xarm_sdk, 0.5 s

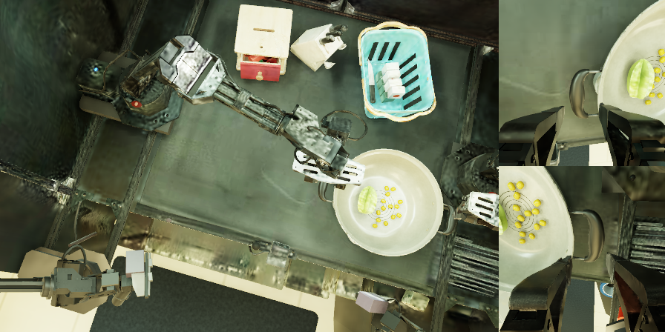R -133 -387 167, -1 22 -98, 1 -98 -22, 36. L -136 -57 155, 1 -16 -99, 0 -99 16, 37. Camera -364 65 1088, 22 7 -97, 27 -96 -1
right.set_servo_cartesian([-133.0, -386.7, 167.0, -167.3, 0.5, 0.4])
right.set_gripper_position(486)
left.set_servo_cartesian([-135.7, -57.4, 155.3, 170.6, -0.7, 0.2])
left.set_gripper_position(506)

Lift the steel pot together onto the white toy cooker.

right.set_servo_cartesian([-133.1, -386.7, 166.0, -167.4, 0.2, 0.4])
right.set_gripper_position(499)
left.set_servo_cartesian([-135.7, -58.1, 157.9, 170.5, -0.5, 0.2])
left.set_gripper_position(505)
